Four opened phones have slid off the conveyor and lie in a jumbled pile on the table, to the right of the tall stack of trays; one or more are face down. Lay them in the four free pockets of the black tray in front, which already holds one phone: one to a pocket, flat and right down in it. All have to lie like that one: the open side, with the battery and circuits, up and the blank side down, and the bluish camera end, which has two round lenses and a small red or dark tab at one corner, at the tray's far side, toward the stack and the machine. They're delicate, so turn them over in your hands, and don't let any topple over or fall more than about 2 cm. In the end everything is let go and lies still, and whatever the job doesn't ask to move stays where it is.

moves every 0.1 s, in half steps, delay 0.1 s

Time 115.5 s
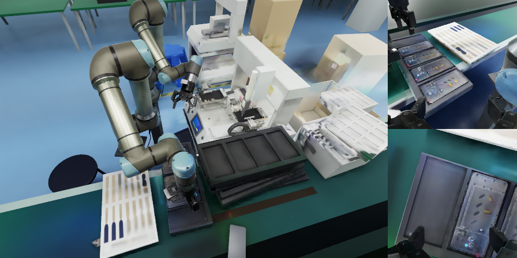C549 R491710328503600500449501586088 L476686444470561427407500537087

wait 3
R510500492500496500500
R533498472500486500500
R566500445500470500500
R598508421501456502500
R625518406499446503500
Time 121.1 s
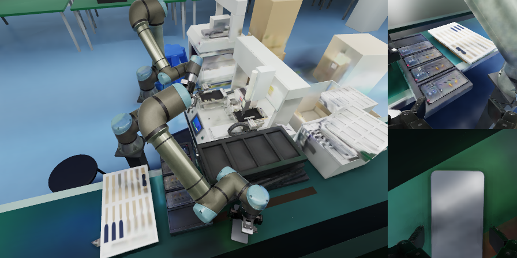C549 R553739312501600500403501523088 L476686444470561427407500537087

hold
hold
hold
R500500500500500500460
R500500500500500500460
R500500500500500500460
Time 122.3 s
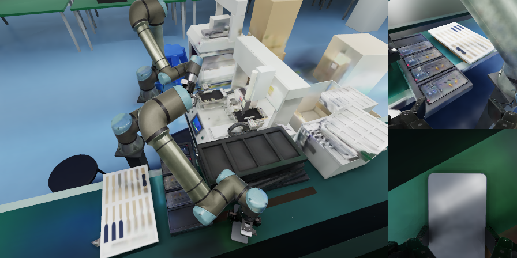C549 R552741312500600501403500523075 L476686444470561427407500537087

R493446479
R477428463499496498490
R467422456499494498490
R440418452500490500490
R424420455500492500490
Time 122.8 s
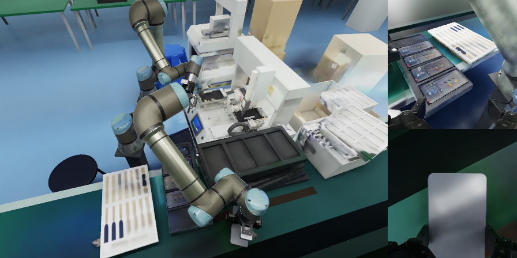C549 R548729306501600501402501520075 L476686444470561427407500537087

R432444472500492500490
R453466484
R469484495
R469482495498498501490
R469482495
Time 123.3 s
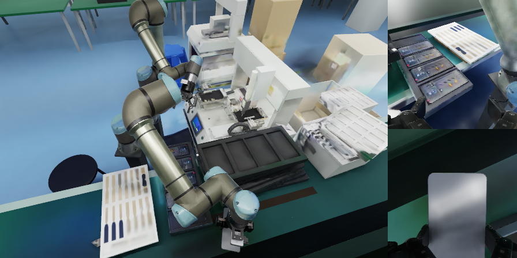C549 R536719301501600501401500516075 L476686444470561427407500537087

R470482493498496501490
R468484493
R475486495
R474488498
R472488499500498500490
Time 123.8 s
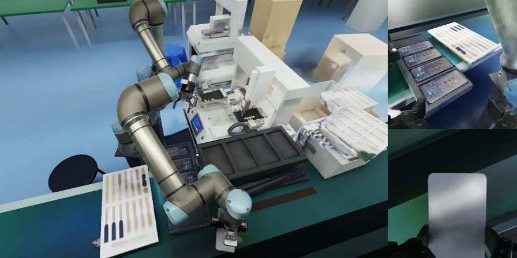C549 R530716300500600500401500514075 L476686444470561427407500537087

R466488500
R468486498499496498490
R468486498
R468486498500496500490
R466486500
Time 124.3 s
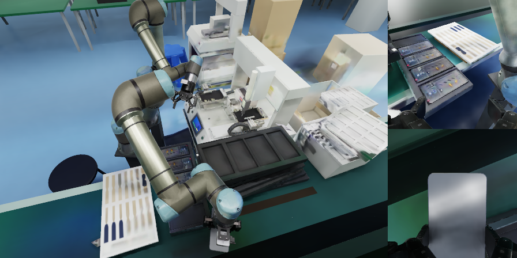C549 R523714300501600500401501512075 L476686444470561427407500537087

R473490500
R473490500500498500490
R473490500
R467490502
R468490504499498498490
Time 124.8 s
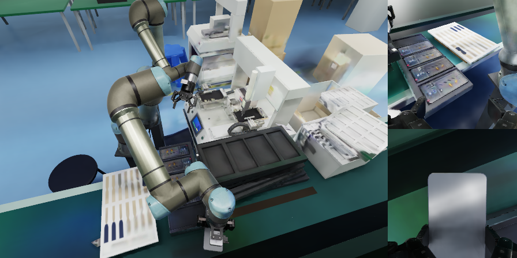C549 R517712300500600501401500511075 L476686444470561427407500537087

R468490504
R468488504498496501490
R466488505
R473490502
R473492502499498498490
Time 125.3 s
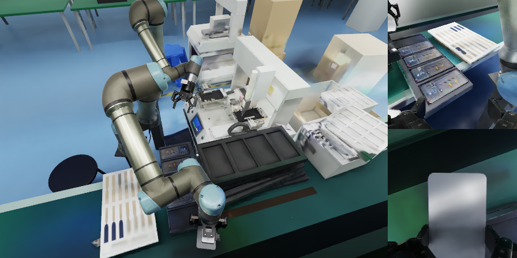C549 R510710301500600500400500509075 L476686444470561427407500537087

R474492504
R467492509500496500490
R467492509
R467492509
R467492509500498500490
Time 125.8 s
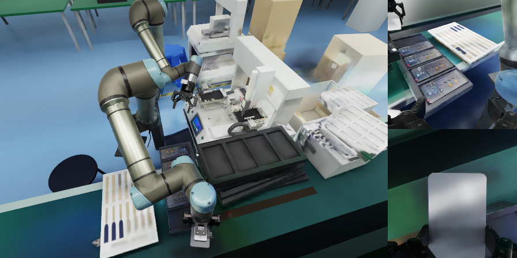C549 R503709302500600501400500507075 L476686444470561427407500537087

R466490507
R474492504
R475492508499498498490
R474494511
R468492512500496500490
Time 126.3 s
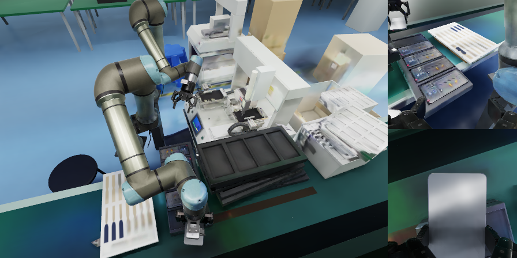C549 R497708304501600501400501505075 L476686444470561427407500537087

R468492512
R471492514
R471494514500498500490
R474492511
R475494508498496501490
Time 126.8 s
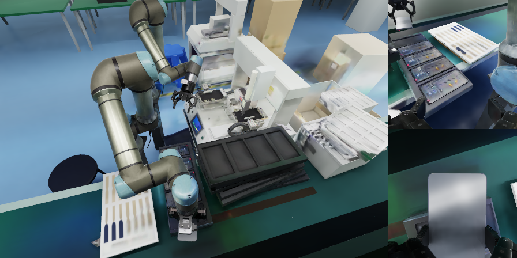C549 R491707307500600501400500503075 L476686444470561427407500537087

R483494506
R485496507
R486496509
R484496509
R486496509499498498490
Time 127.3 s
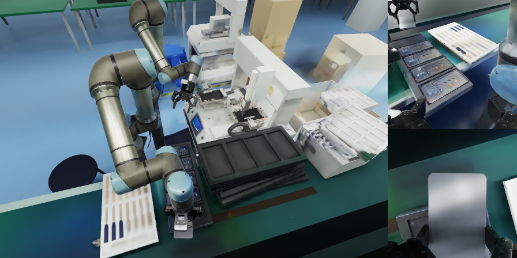C549 R487706309500600500400500502075 L476686444470561427407500537087

R487496506
R488496508
R489496506
R490496508
R491496505
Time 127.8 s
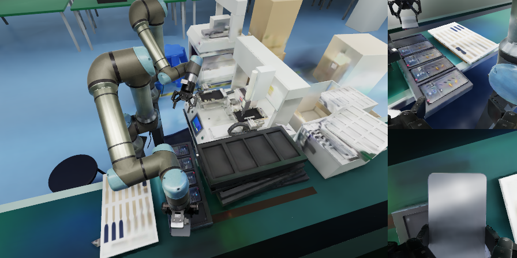C549 R484705310501600500400501501075 L476686444470561427407500537087

R491496505500498500490
R493498504
R493498504
R495498504
R495496504
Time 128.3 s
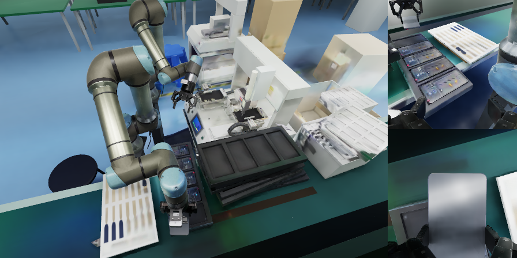C549 R483705311501600500400501500075 L476686444470561427407500537087

R495498504
R493498504
R495498504
R495498504
R495498504
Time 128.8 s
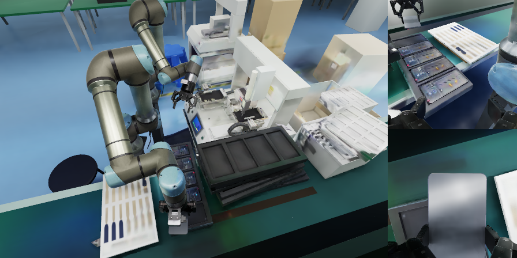C549 R482705312501600500400501500075 L476686444470561427407500537087

R493498504500498500490
R495498504
R495498504
R497498503
R496498501
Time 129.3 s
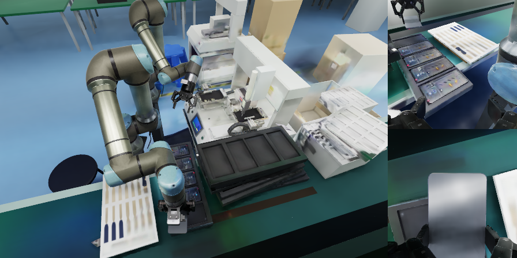C549 R481704313501600500400501499075 L476686444470561427407500537087

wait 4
R501496521502500499490
R498490572511504496490
R498480648523510493490
R492474721534518489490
R487472776540522487490
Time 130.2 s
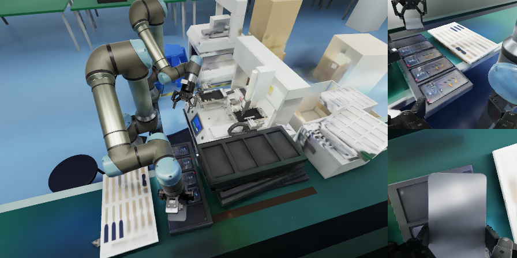C549 R480702329504599509400504503075 L476686444470561427407500537087

R479478808546526487490
R485488705531516492490
R481496706534518495490
R477504718537520496490
R465510785549528496490
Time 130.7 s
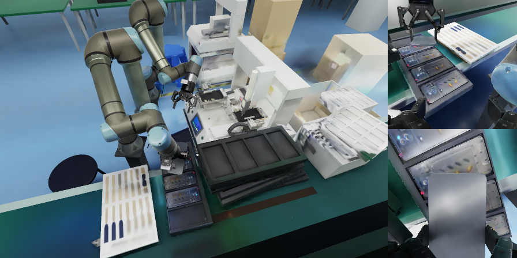C549 R476699384514592536402507520075 L476686444470561427407500537087

R468516738544526498490
R475518681534522501490
R484514612521514501490
R493506549509506501490
R497502511
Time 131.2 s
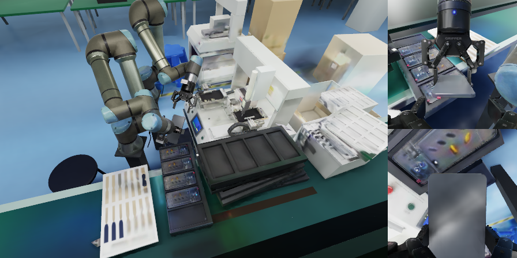C549 R470702427523579557407500537075 L476686444470561427407500537087

hold
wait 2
R503492510
R506486519
R512474532
R514468535
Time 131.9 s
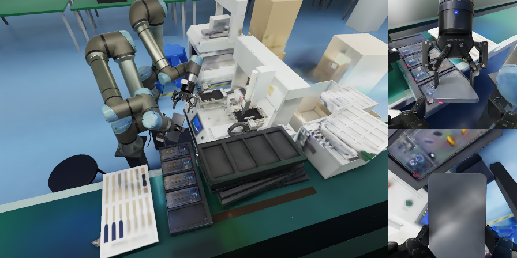C549 R471701430523579557407500538075 L476686444470561427407500537087

R516466537
R513470534
R511480526
R508484518
R506490511
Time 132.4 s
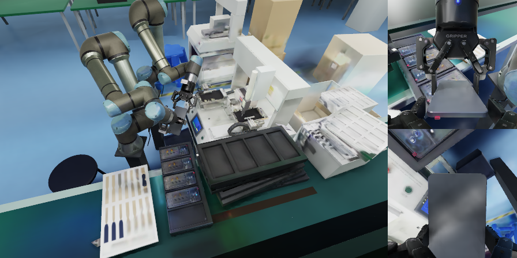C549 R473695437523579557407499538075 L476686444470561427407500537087

R504490507
R503496503
R503496501
hold
hold
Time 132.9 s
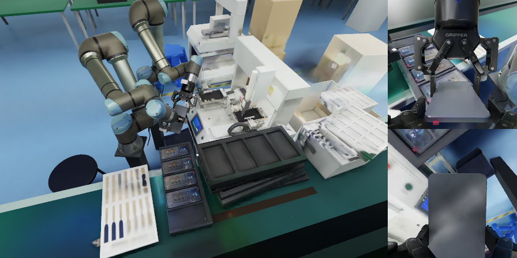C549 R474693439523579557407500538075 L476686444470561427407500537087

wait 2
L500500500500500500460
L500500500500500500460
L500500500500500500460
L500500500500500500460
L500500500500500500460
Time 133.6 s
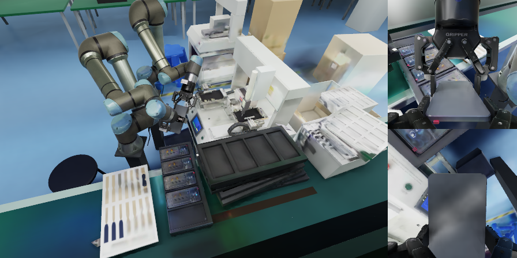C549 R474693439523579557407499538075 L477686444471561427407500537076

L500500500500500500460
hold
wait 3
R500500500499500498514
R500500500499500498513
R501500502499500498513
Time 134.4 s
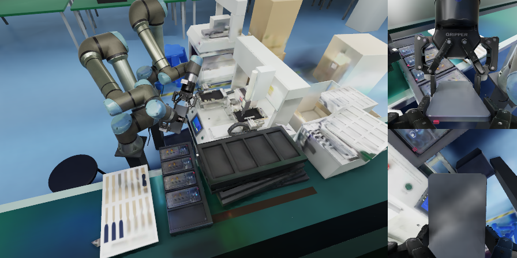C549 R474693439523579557407500538078 L477686444471561427407500537076

R500500500500500500508
R500500500 L500500500507486516490
L500500500516470535490
L500500500527446563490
L499496498532434578490
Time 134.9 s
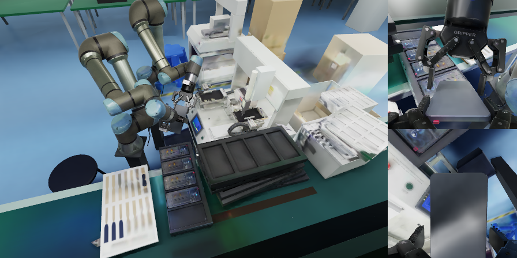C549 R474693439523579557407500538088 L476686444471562427404485525076

L499496498536424591490
L499496498537422593490
L499498498537420595490
L500498500537418595490
L502498499538418597490
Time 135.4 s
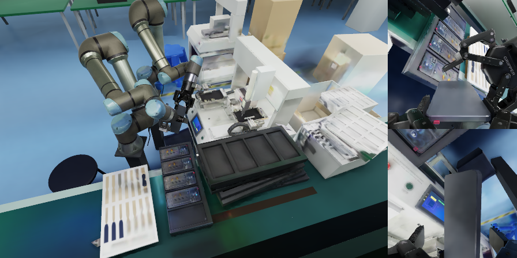C549 R474693439523579557407500538088 L476686444470562427442428462076

L502500499540418596490
L500500500540420596490
L500500500539420594490
L499498498537418595490
L501498497537418595490
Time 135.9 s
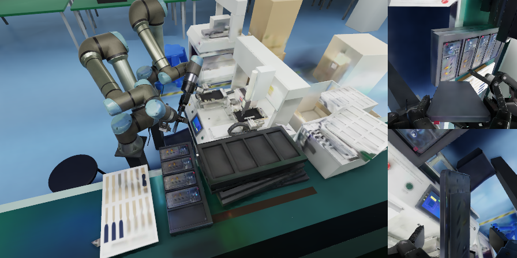C549 R474693439523579557407500538088 L477686444470562427536437431076

L500498500535426587490
L500500500532434580490
L500500500524450560490
L502498499517460547490
L500500500507480523490
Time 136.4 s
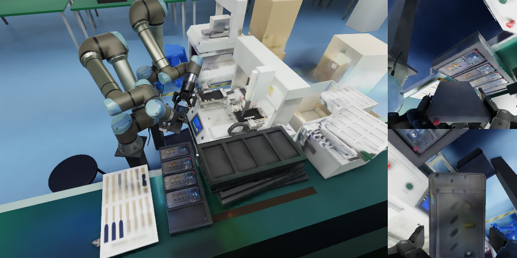C549 R474693439523579557407500538088 L477686444470562427590492457076

L500502500504492511490
hold
hold
hold
hold
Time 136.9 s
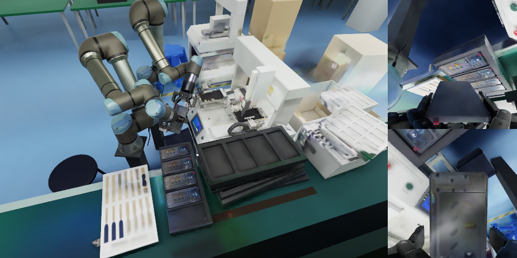C549 R474693439523579557407500538088 L477686444470561427593501462076

R498500501
R496500501
R496500501500500500460
R499502503500500500460
R501502502501500502460
R499502503501500502460
R499502503503500501460
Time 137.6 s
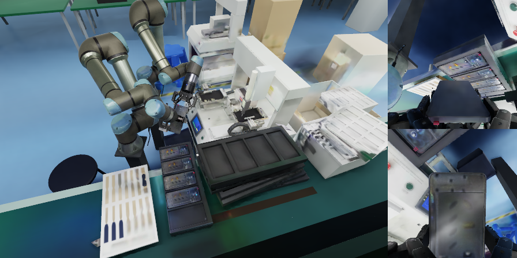C549 R474693439523579557407500538075 L477686444470561427593501462076

R498500501502500499460
hold
hold
hold
hold
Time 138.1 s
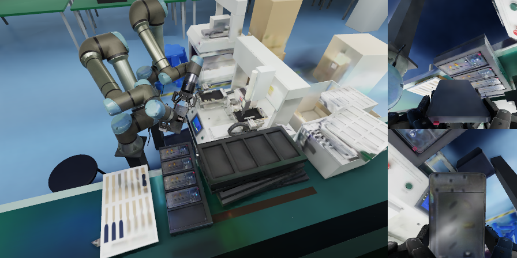C549 R474693439523579557407500538075 L477686444470561427593501462076

L500500500502500499514
L500500500502500499511
L501500502502500499511
L500498500500500500507
hold
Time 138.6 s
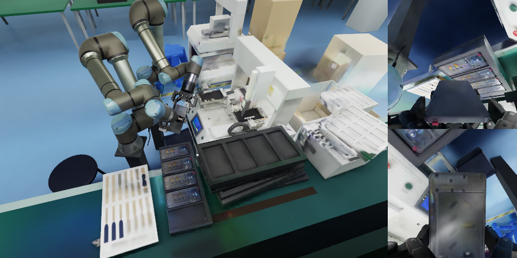C549 R474693439523579557407500538075 L477686444470562427593501462087

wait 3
R493520477
R477554436
R468568422
R479544448
R493512485
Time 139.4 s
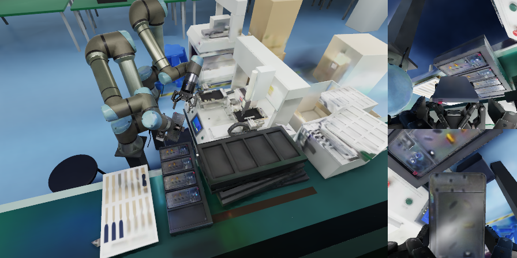C549 R470701429523579557407500538075 L477686444470562427593501462087

hold
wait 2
R503488444493510511490
R500462321481532532490
R486442201468556550490
R485458273476542537490
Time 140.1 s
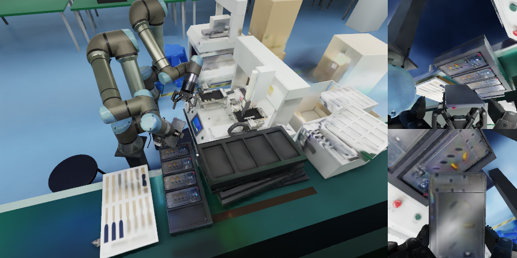C549 R470698411520585549413493548075 L477686444470562427593501462087

R480474342483532525490
R490492444494512508490
R492492450496510506490
hold
hold
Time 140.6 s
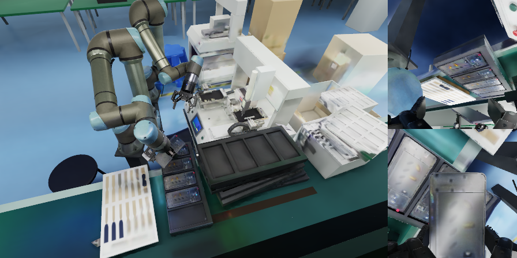C549 R467693383515592537425486565075 L477686444470562427593501462087

hold
hold
R503502489499502503490
R510508459496510508490
R522518413490518514490
R534530371485528518490
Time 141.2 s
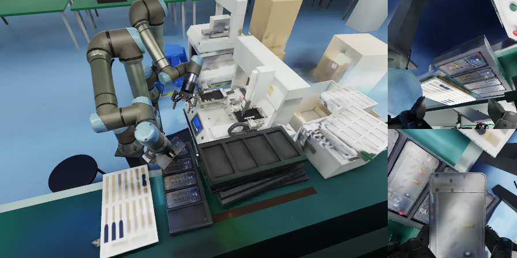C549 R468694378514593535427485567075 L477686444470562427593501462087

R546542340480534521490
R557556321476542523490
R566568314475546521490
R569578320474546517490
R568578335475544513490
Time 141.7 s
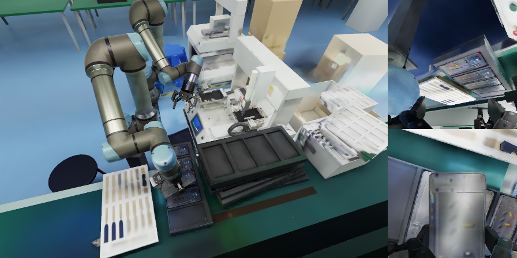C549 R480706342506598516453489587075 L477686444470562427593501462087

R562576362476538510490
R550562395481532506490
R531542435489520504490
R516518472494510502490
R504504492
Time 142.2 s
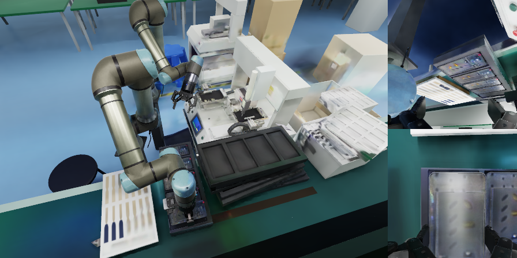C549 R491719316502600501476500597075 L477686444470562427593501462087

hold
hold
hold
R497514497
R491542497
R489554497501498502490
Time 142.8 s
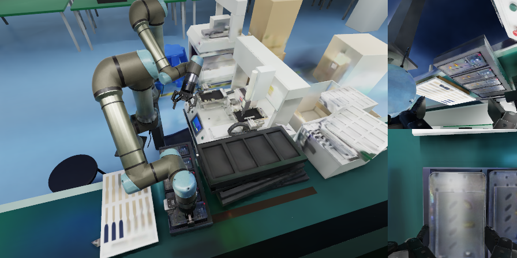C549 R491721316502600500477501597075 L477686444470562427593501462087

R491538499
R497512499
hold
hold
hold
R498500501500500500514
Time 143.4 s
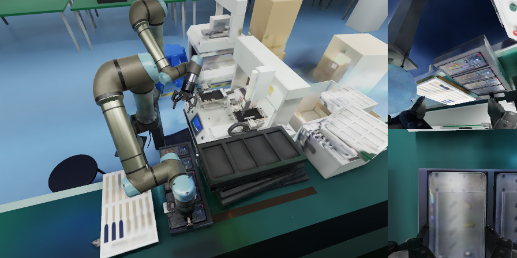C549 R490727315501600500476500597075 L477686444470562427593501462087

R500500500500500500513
R500500500500500500513
R500498500500500500508
hold
hold
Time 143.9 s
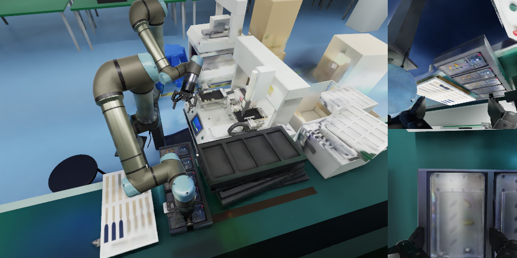C549 R489727316501600500476500597088 L477686444470562427593501462087

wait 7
R500490500
R500480500
R497452499
R495434497
R488404496
R481394494
R474392492
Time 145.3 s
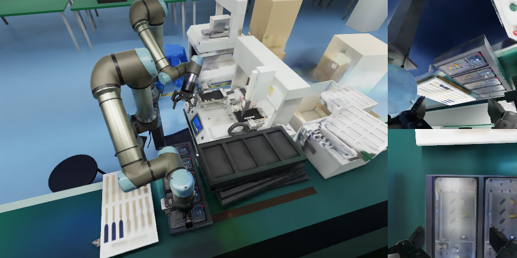C549 R488713315501600500476500597088 L477686444470562427593501462087

R472402492
R479428494
R486448496
R493478498
R496490499
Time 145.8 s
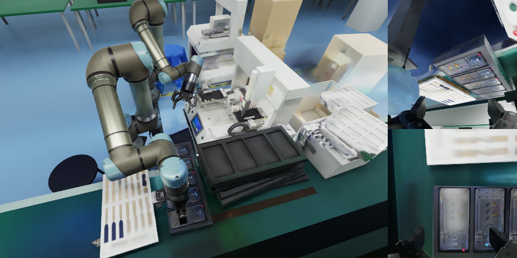C549 R484695314501600500476500597088 L477686444470562427593501462087

hold
R500502500
hold
hold
hold
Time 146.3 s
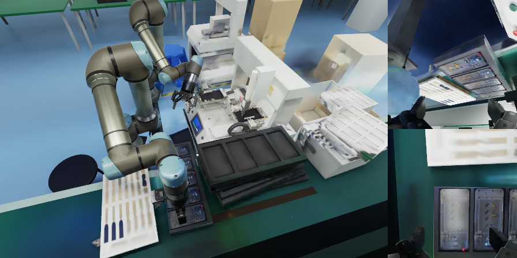C549 R483694314501600500476500597088 L477686444470562427593501462087

hold
hold
hold
hold
hold
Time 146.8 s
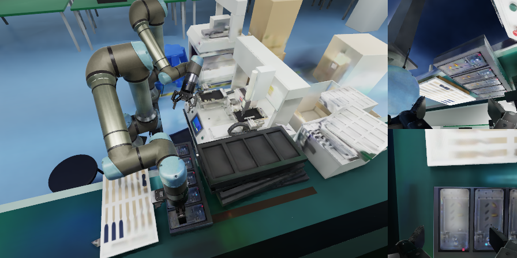C549 R483695314501600500476500597088 L477686444470562427593501462087

hold
hold
hold
hold
hold
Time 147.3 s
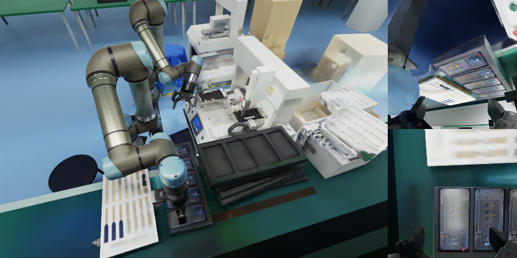C549 R483695314501600500476500597088 L477686444470562427593501462087

done
